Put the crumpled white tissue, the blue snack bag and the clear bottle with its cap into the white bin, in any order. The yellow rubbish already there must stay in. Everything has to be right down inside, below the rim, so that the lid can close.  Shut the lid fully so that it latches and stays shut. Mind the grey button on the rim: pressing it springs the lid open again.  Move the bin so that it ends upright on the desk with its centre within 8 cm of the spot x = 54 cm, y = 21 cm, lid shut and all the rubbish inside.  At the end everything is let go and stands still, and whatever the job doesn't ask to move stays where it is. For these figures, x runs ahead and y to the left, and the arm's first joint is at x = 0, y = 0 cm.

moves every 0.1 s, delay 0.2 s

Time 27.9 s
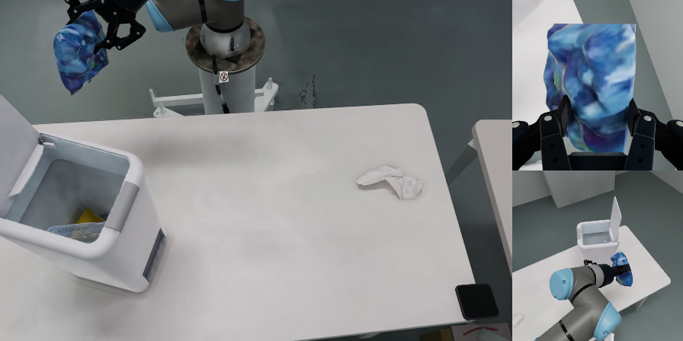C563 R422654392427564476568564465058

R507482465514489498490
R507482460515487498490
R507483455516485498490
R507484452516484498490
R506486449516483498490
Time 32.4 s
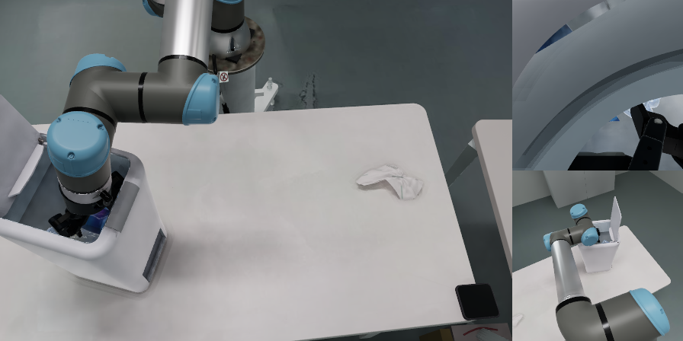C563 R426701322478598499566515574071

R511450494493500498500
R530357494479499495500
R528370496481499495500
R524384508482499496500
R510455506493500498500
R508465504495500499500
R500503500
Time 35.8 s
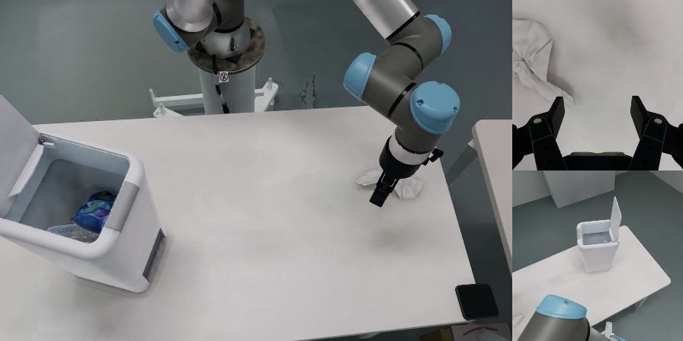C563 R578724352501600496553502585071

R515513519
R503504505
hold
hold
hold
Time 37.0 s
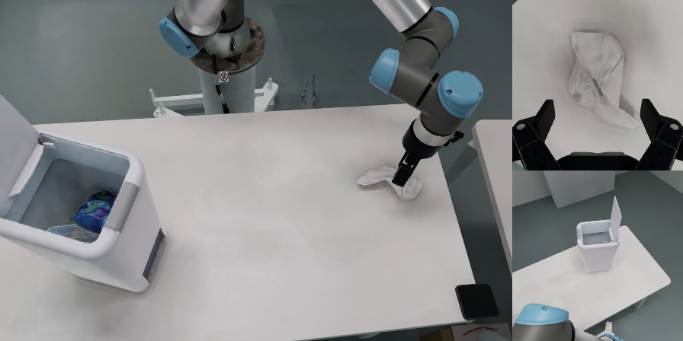C563 R592734367500600500551500586087

R500518499
R500551499
R499563500
R499540501
R499511500
hold
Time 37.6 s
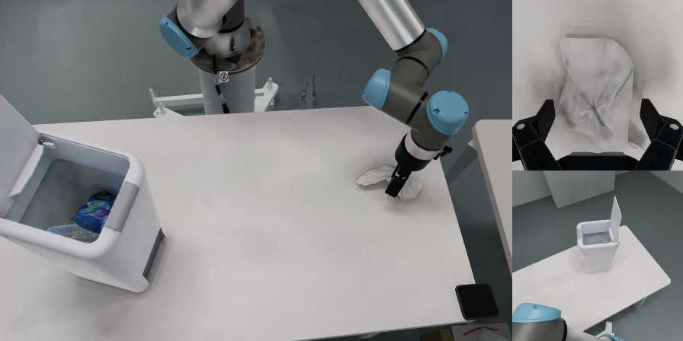C563 R592749367500600500551500586087

hold
hold
R500499500500500500460
R500498500500500500460
R500497500500500500460
R500495500500500500460
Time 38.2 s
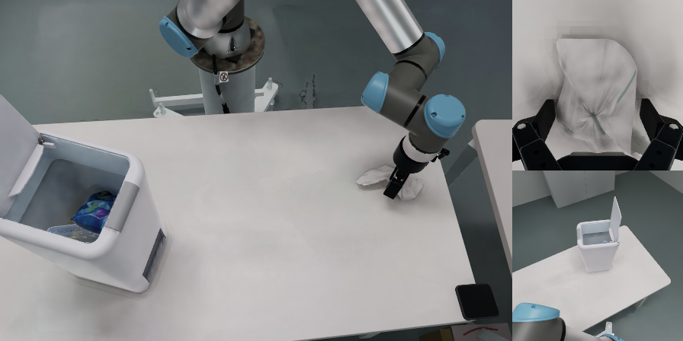C563 R592751367500600500551500586079

R501494499500500500460
R501493499500500500460
R501492499499500500460
R501491499
R501493499
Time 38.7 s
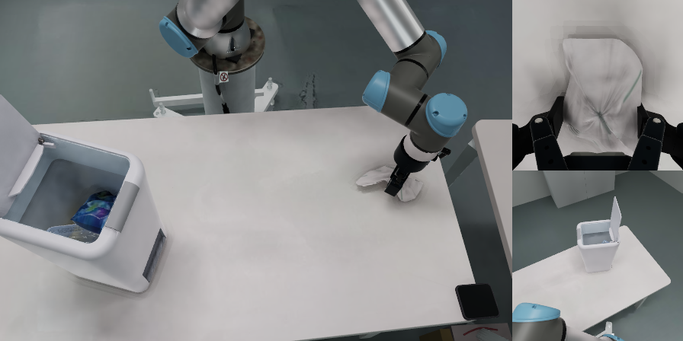C563 R592749367499600500551500586069

R501496500
R501498500
R501498500
R501498500
R501498500
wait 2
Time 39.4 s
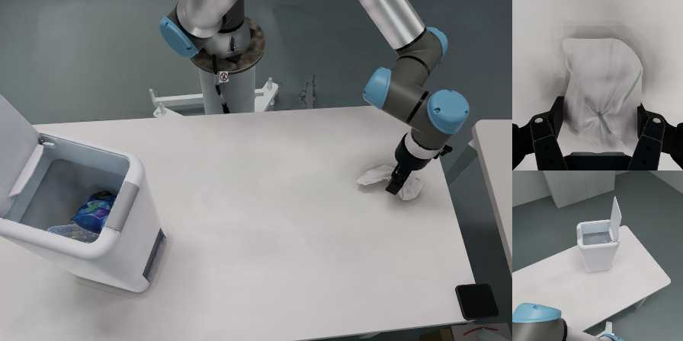C563 R592748367499600500551501586069

hold
R495494492500502499490
R482478472499506497490
R459453444497513494490
R432429420495519492490
R403409407493523491490
R431438439495516494490
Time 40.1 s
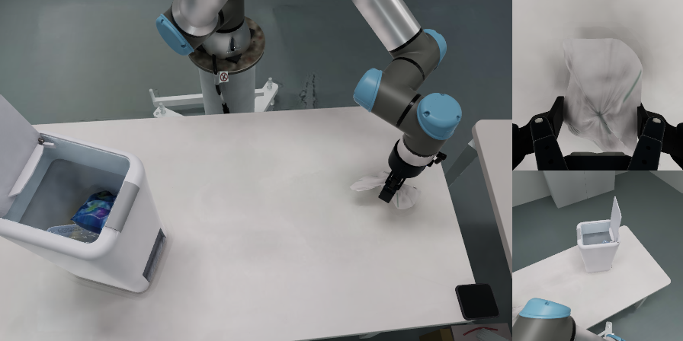C563 R586740358503600498557500582069

R415430443494517494490
R388414443492522493490
R400424451493519494490
R396425466492518494490
R380417476492520495490
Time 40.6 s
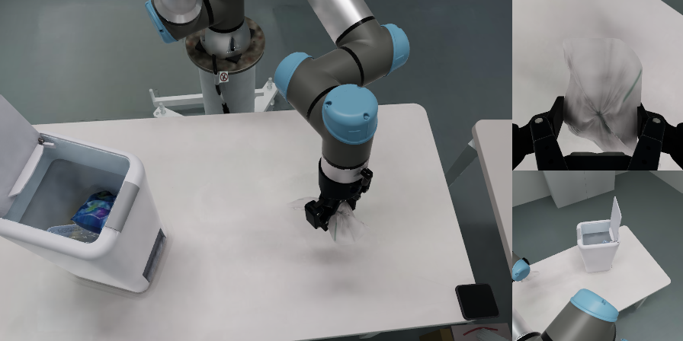C563 R538699322512598483582499557069

R394427480492518495490
R406436495493516497490
R407439504493515497490
R393427508492517497490
R435456509495510498490
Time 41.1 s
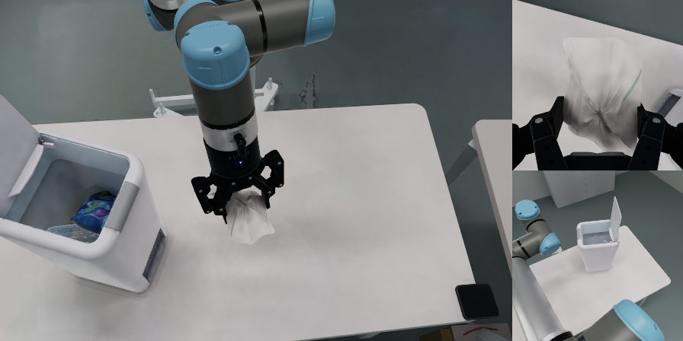C563 R493667314512594468594499533069

R472481505498505500490
R493496502
hold
hold
hold
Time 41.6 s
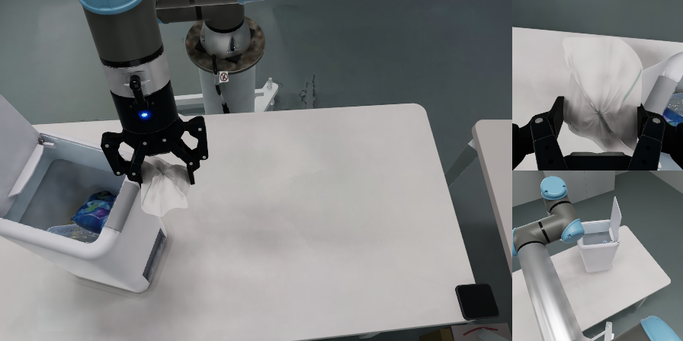C563 R471652317509592461598499520069

R489501499500502497490
R461503497499508492490
R426505497497516486490
R404506500496521483490
R406506506496520484490
R433505507497514489490
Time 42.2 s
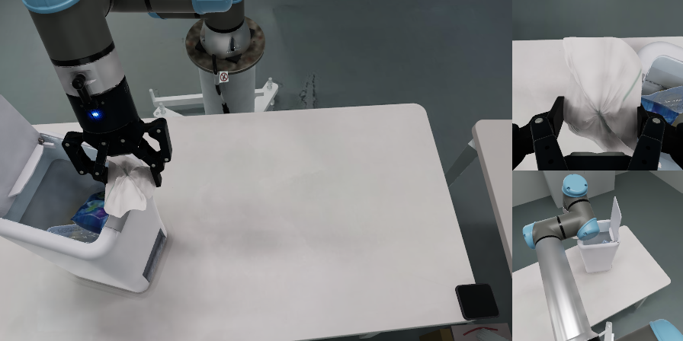C563 R454652316515589457599487508069

R468503504498507495490
R492503501
R499503499
R499502500
hold
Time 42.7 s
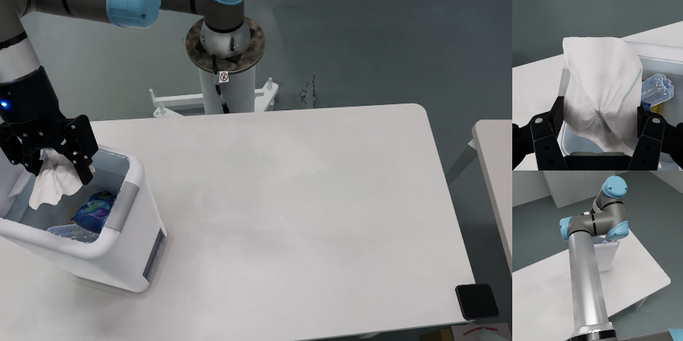C563 R432653318518585451597475493069

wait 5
R499517500504498503490
R495558502513492510490
R492603509524484519490
R490625519530477524490
R491613526530476523490
R494577522522481516490
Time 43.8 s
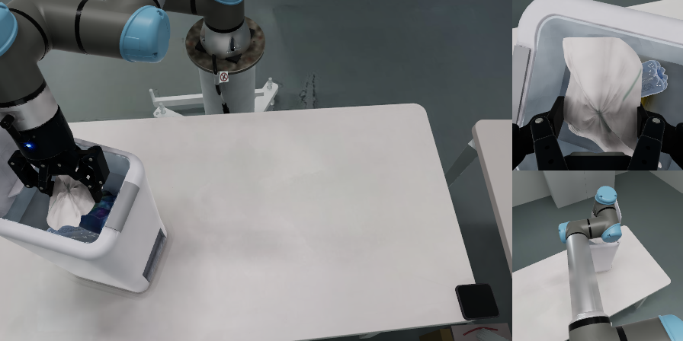C563 R429678320509595471600491502069

R498535511511491507490
R500509503503497502490
hold
hold
hold
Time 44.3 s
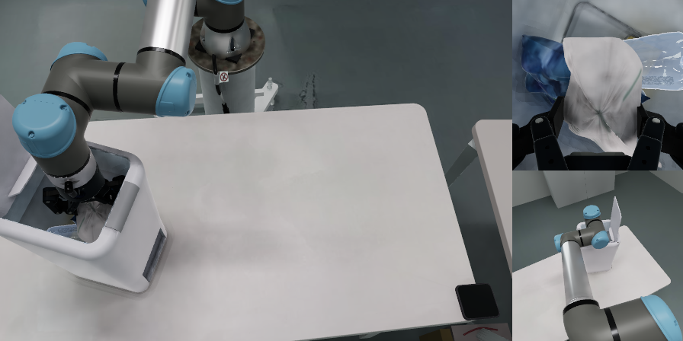C563 R427703327495600495597506521069

hold
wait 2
R501499500500500500514
R500499500500500500511
R500498500500500500511
R500497500500500500507
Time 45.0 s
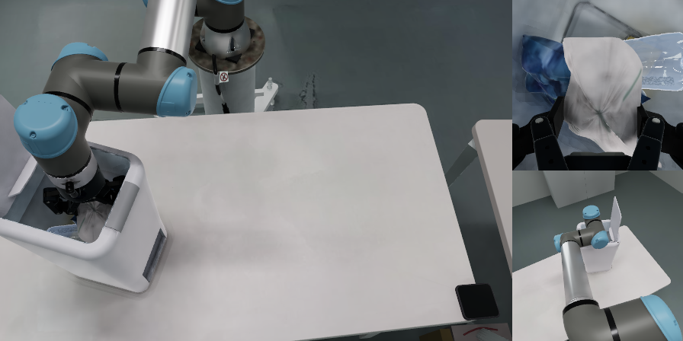C563 R427703327495600495597506522070

R500498500
hold
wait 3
R500481497497499498500
R501434492491496493500
R503372494484492488500
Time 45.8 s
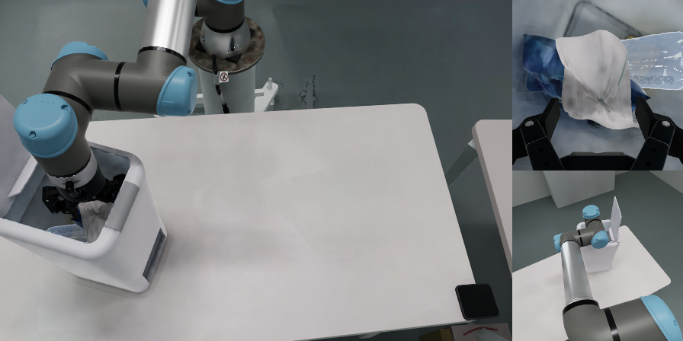C563 R427702327495600495597506522079

R502399498487494491500
R505379510484492491500
R508361525481489491500
R507378523484491493500
R508405529487492496500
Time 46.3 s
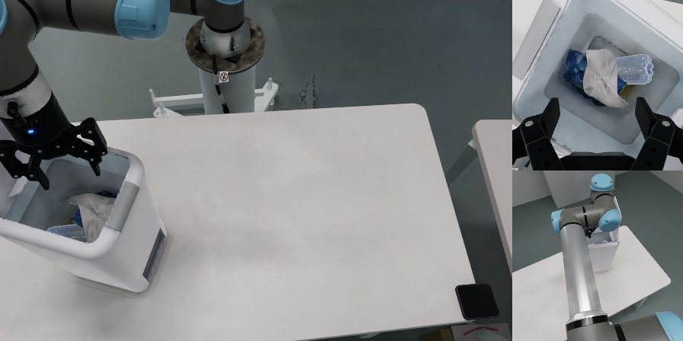C563 R429655327511596474595498532079

R507435524491495497500
R505446519492495498500
R501489505
hold
hold
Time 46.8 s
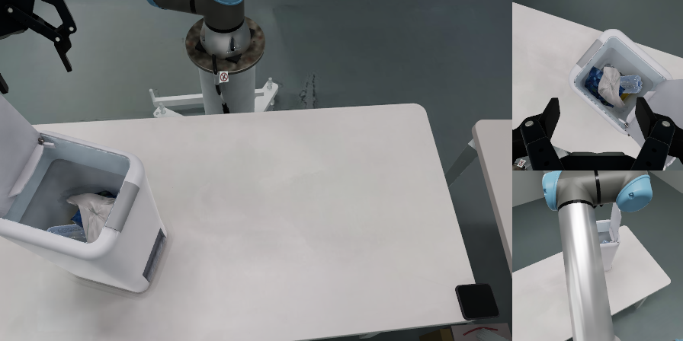C563 R433616337520589459590499543079

hold
R473499501500506499500
R414496508498519497500
R361493521496530496500
R397496519497522497500
R431497518498514498500
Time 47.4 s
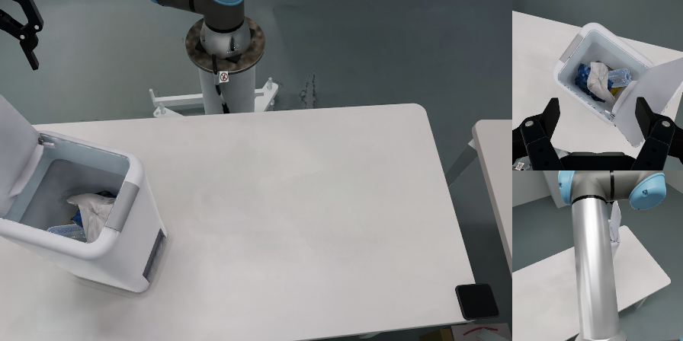C563 R414615339516588455595498530079

R474499508500505499500
R480500506500504499500
hold
hold
hold
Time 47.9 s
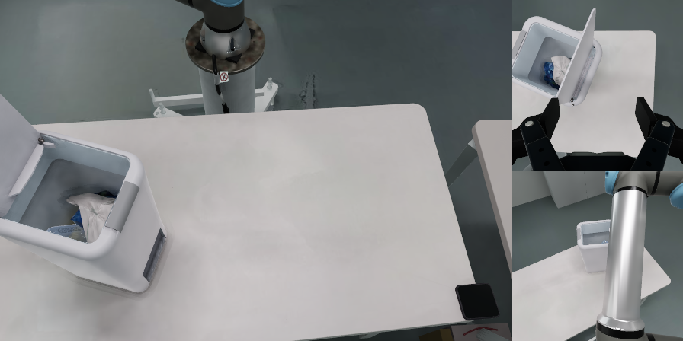C563 R389614345510586451599496512079

hold
R496521495504502498500
R489557487512505493500
R487571485515506491500
R492546491510504494500
R497513499502501498500
hold
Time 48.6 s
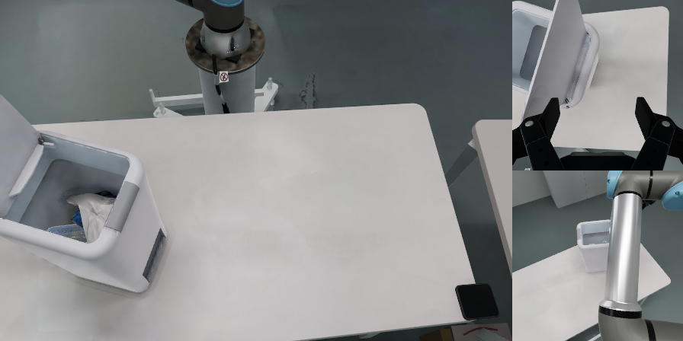C563 R386632341514591461599487506079

hold
R500498501
hold
hold
hold
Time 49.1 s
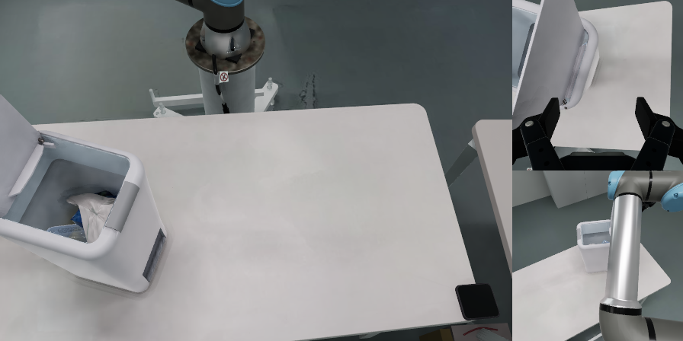C563 R386634341515591462599486506079

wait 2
R505503498
R510506497
R514509496
R514508495
R514508495
R514508495
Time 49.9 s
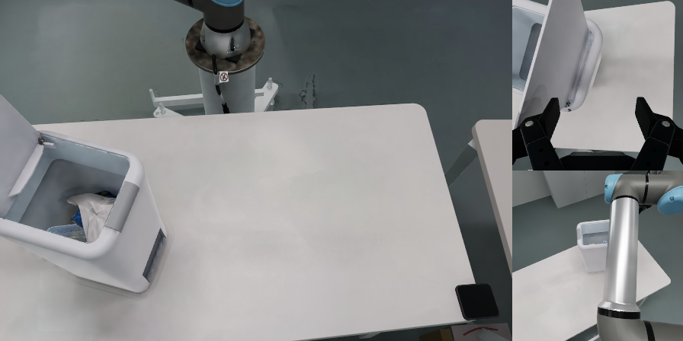C563 R389636340515591462599486506079

R515509496
R513508495
R513508495
R513508495
R515509496
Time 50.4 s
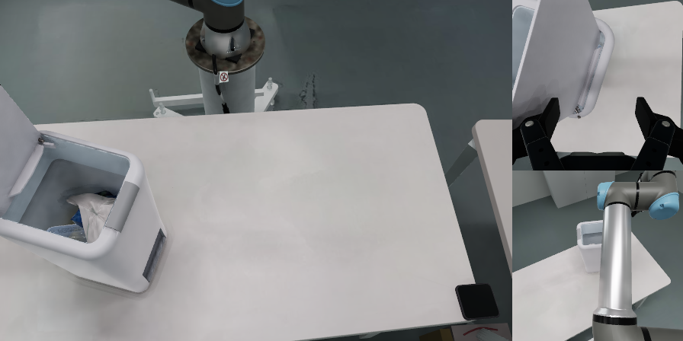C563 R395639338515591462599486506079

R515508496
R515508495
R514508495
R514509495
R513508496
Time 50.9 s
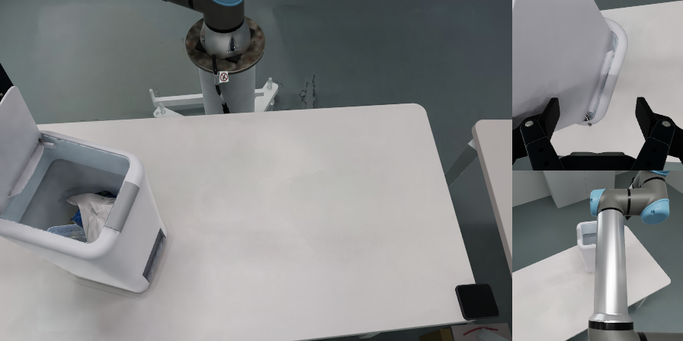C563 R401643336515591462599486506079

R514508496
R514508496
R515509495
R514508495
R514508495
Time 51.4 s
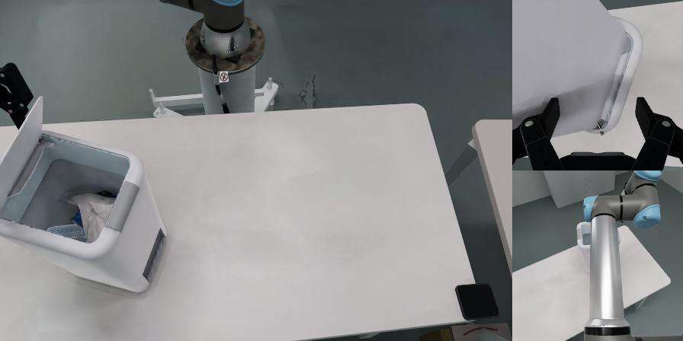C563 R407647335515591462599486506079

R514508495
R515509495
R513508496
R513508496
R514508496
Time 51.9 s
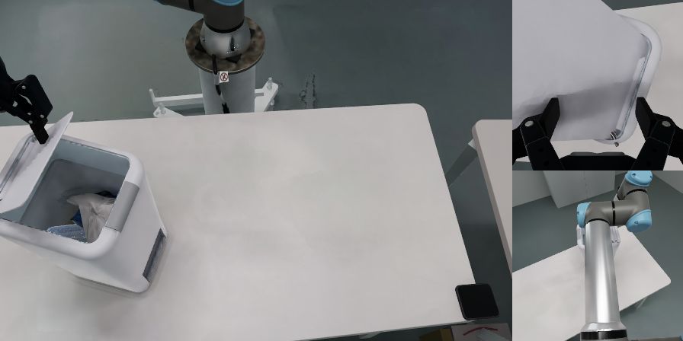C563 R413650333515591462599486506079

R515509495
R515508495
R514509495
R515509496
R515509496
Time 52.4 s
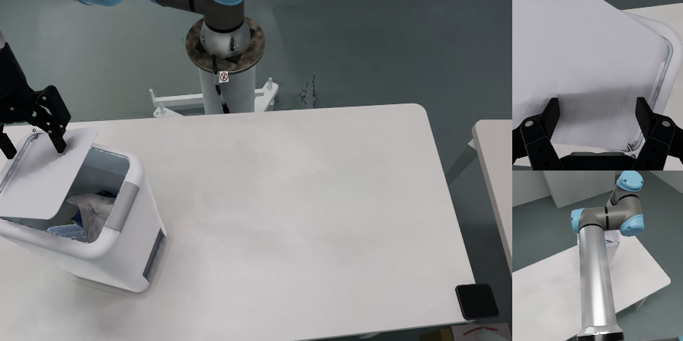C563 R419654331515591462599486506079

R513507496
R513507496
R513508496
R515509496
R514509495
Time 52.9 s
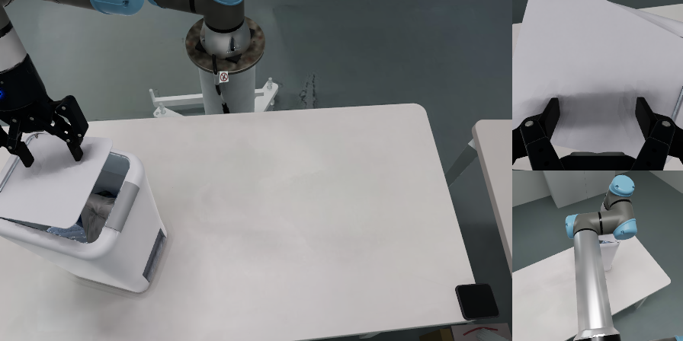C563 R425657329515591462599486506079

R514508495
R513508496
R512507497
R511506497
R510505497
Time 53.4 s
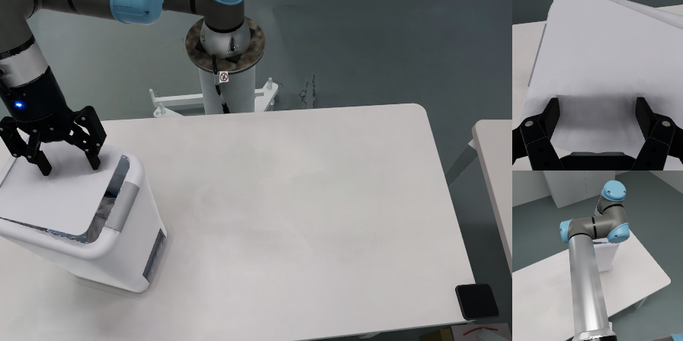C563 R430661327515591462599486506079

R507505498
R504506499
R502508499
R502509500
R502509500
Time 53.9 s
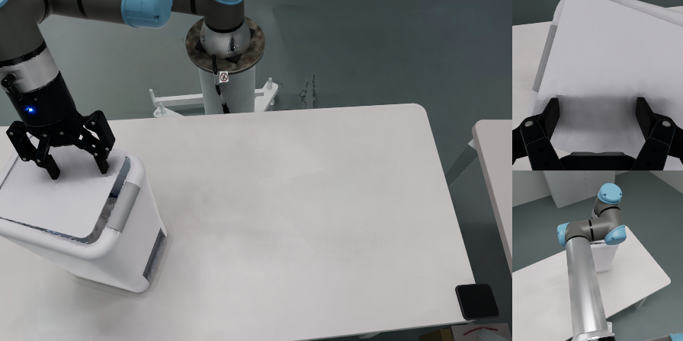C563 R433662326515591461599486506080

R502510500
R502509500
R502508500
R502502501
R501497501
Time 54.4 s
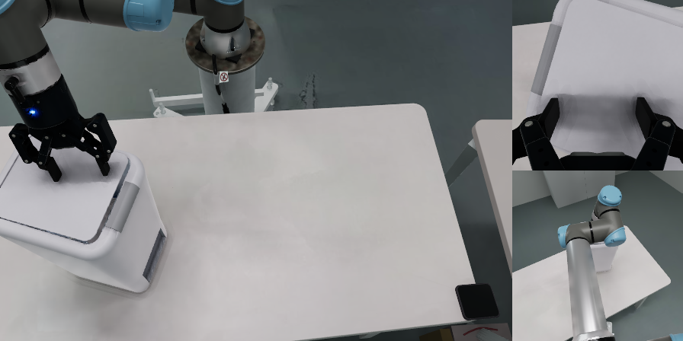C563 R433664326515591461599486506080

R501493500
R502490500
R501494499
R501498499
R501501499
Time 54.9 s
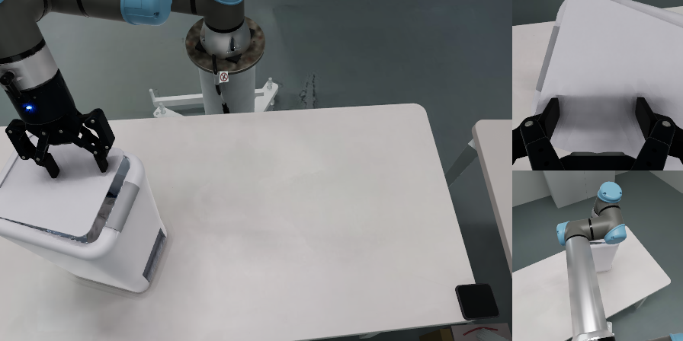C563 R433661326515591462599486506080

R501502499
R501502499
R501502499
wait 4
R495503500502500506500
R490505499503500511500
R489505499503500511500
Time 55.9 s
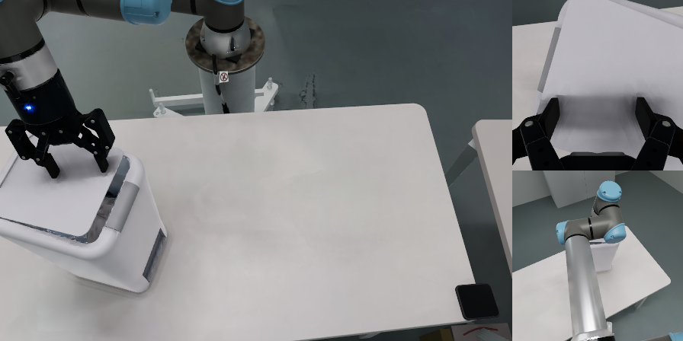C563 R433661326515591462599486506080

R490505499503500510500
R490505499503500509500
R489506499503500510500
R492505500502500507500
R496506500502500504500
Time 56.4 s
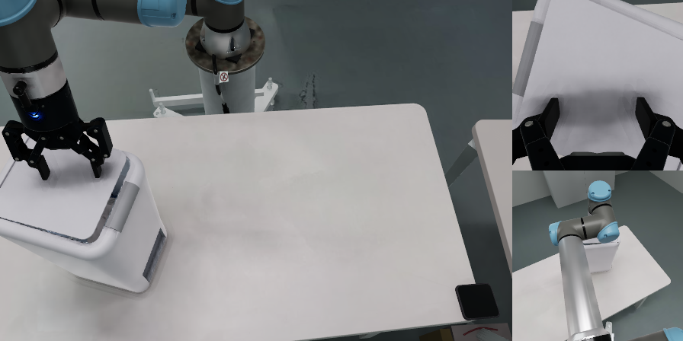C563 R429663326499594466600503505080

R499508501
R499508501
R499507501
R499506500
R499504500
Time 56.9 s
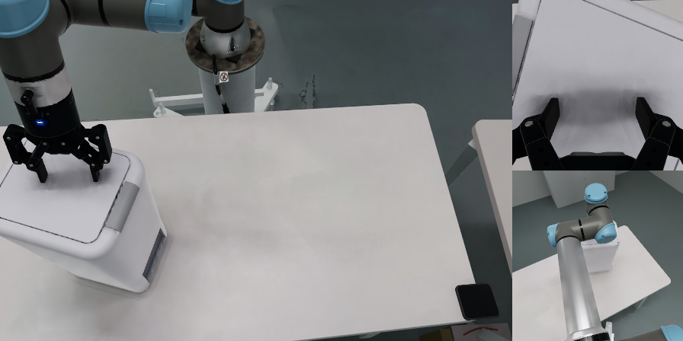C563 R427665325495595468600507505080

R499502501
R499497501
R499492501
R499488501
R499486500
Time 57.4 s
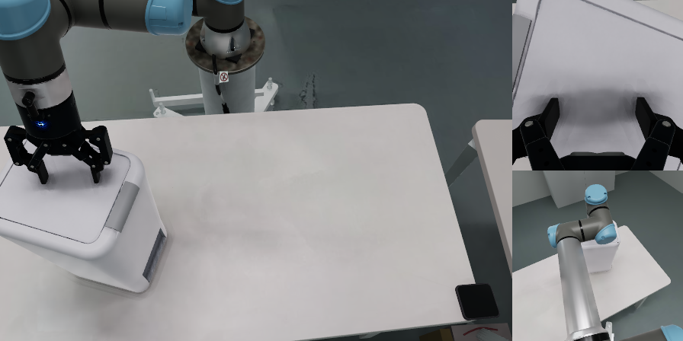C563 R427666325495595468600507505080

R499491500
R499495500
hold
hold
R496499499500502499500
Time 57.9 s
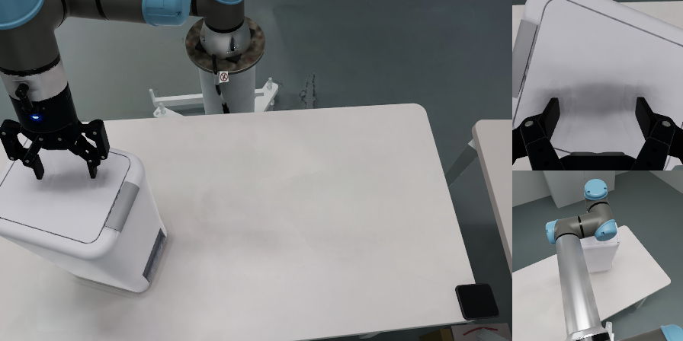C563 R427662325495595468600507505080

R486497494500508496500
R472494487501518491500
R458493482502526486500
R446494481502533482500
R437496483503537480500
R432497487503539480500
R431500493504539480500
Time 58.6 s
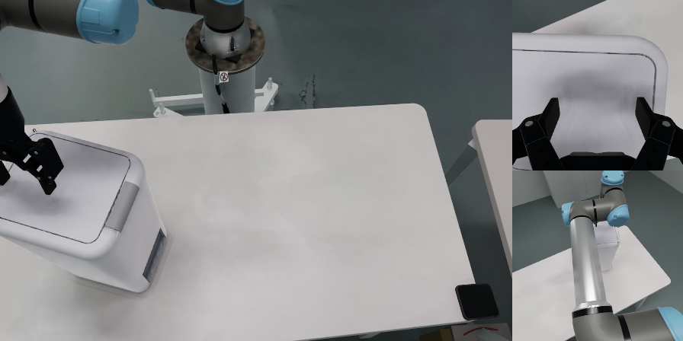C563 R414660320501596471597492476080

R434502499503536481500
R441504503503532483500
R454504505503525487500
R471503505502516491500
R487501503501507496500
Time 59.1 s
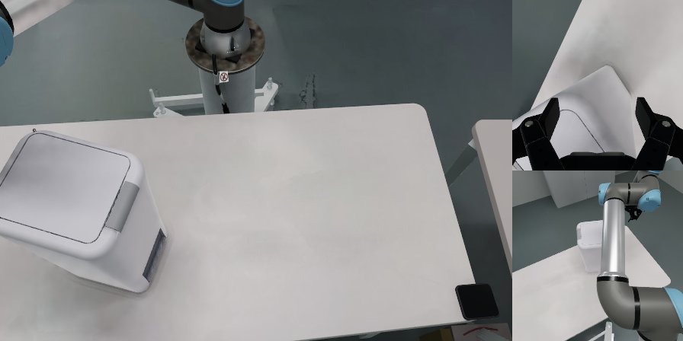C563 R382660317514595471557468424080

R496500501
hold
hold
hold
hold
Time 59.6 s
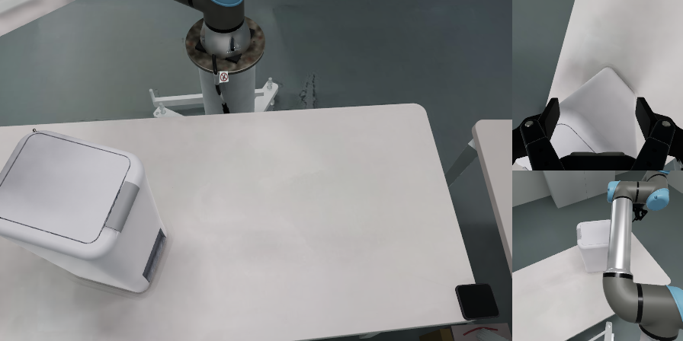C563 R376660318517594471547466418080

R506533496506504492500
R522602490520513476500
R538659491533522463500
R528614496524517474500
R520574501517512483500
R507528502507505494500
R505520501505503495500
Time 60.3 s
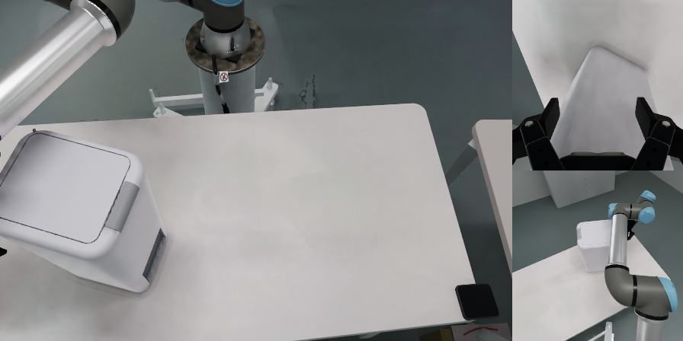C563 R387704315546589493518483403080

hold
hold
hold
hold
hold
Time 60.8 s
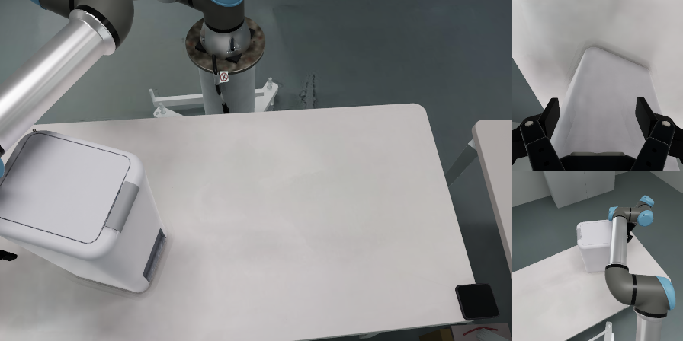C563 R389710315550587496514487402080

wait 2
R506500502500500500470
R512500504500500500470
R517499505500500500471
R517497503500500500488
R517497503
R517497504
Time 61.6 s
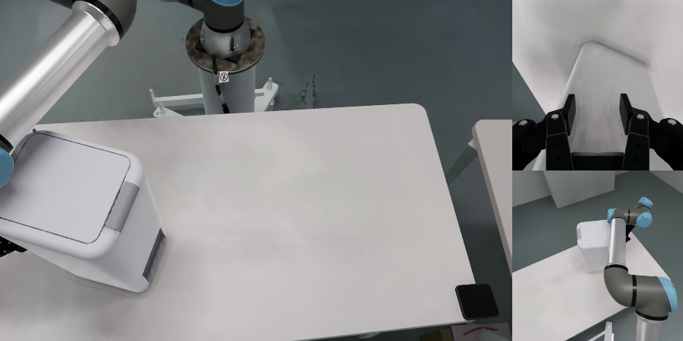C563 R392711317550586496514487402049

R516498504
R516498504
R517498503
R518497504
R518497504
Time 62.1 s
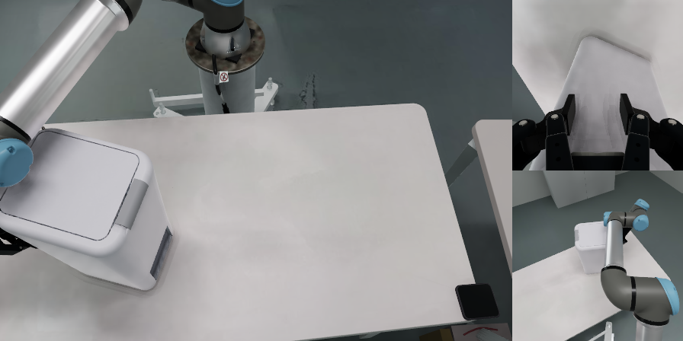C563 R399711319550586496514487402049

R517498504
R517498504
R516498503
R517498504
R517498504
